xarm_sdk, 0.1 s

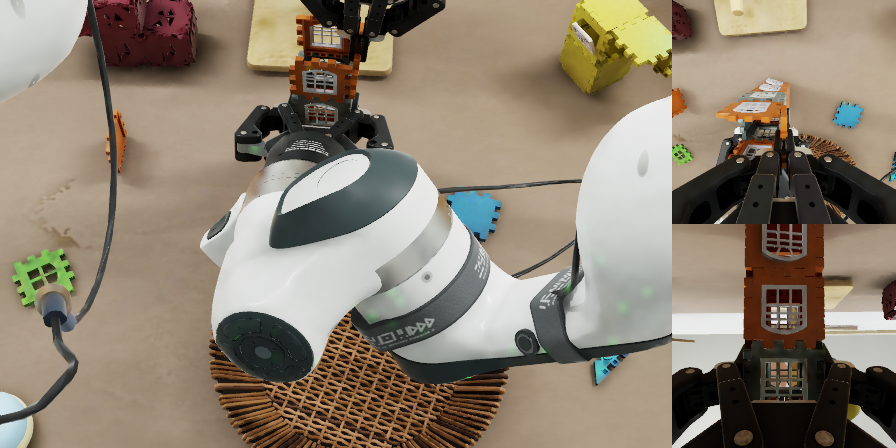R 567 35 112, 91 -7 -41, 7 100 0, 54. L 567 4 197, 0 8 -100, -8 -99 -8, 6. Camera -7 2 867, 50 2 -86, 4 -100 0
right.set_servo_cartesian([567.2, 35.1, 112.2, -179.5, 66.1, 176.4])
right.set_gripper_position(529)
left.set_servo_cartesian([566.8, 3.9, 196.8, -175.4, 0.1, -4.8])
left.set_gripper_position(58)

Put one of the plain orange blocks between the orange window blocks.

right.set_servo_cartesian([567.1, 35.1, 112.2, -179.5, 66.1, 176.3])
right.set_gripper_position(144)
left.set_servo_cartesian([567.3, 5.6, 196.8, -176.7, 0.1, -4.8])
left.set_gripper_position(1)
